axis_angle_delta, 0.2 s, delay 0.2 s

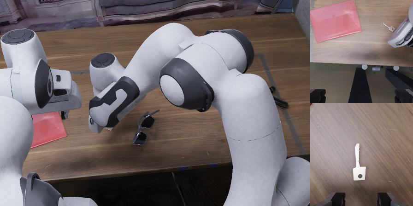R 478 95 65, 2 -1 -100, 81 -59 2, 35. L 323 259 297, -2 -1 -100, 4 -100 1, 78. Camera -350 52 1148, 63 -8 -78, -13 -99 0

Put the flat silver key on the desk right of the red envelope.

right position: -1.4 -0.9 0.7; rotation: 0.21 0.97 0.09 1.6; gripper: 3.6
